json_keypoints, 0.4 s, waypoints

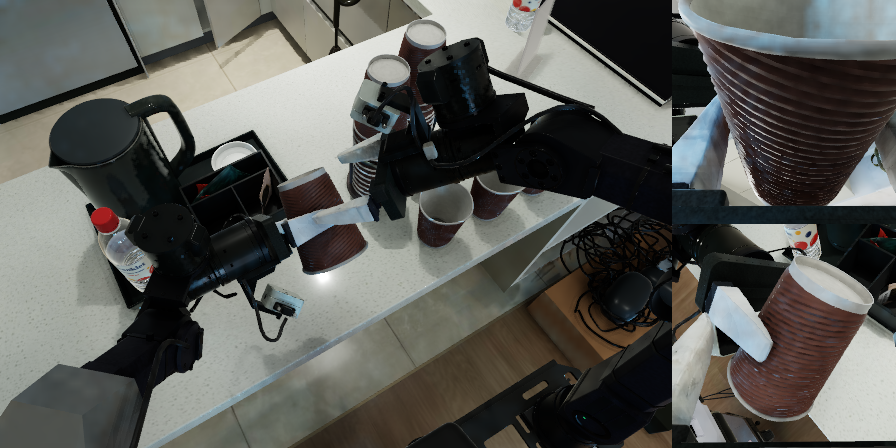R 343 -121 308, 42 77 -49, 75 -59 -29, 98. L 343 -95 256, 3 -100 0, 60 2 -80, 75. Camera 81 18 736, 44 -24 -87, -47 -88 0
{"right": {"points": [292.8, -213.2, 366.3, 299.1, -86.3, 324.7, 387.5, -156.3, 291.1]}, "left": {"points": [339.2, 24.6, 255.4, 371.8, -94.4, 217.7, 314.7, -96.2, 293.5]}}

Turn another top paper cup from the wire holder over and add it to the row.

{"right": {"points": [270.9, -220.1, 381.2, 282.0, -97.9, 327.9, 374.7, -169.5, 313.7]}, "left": {"points": [339.9, 24.3, 254.5, 345.1, -95.5, 207.6, 342.9, -95.8, 300.7]}}
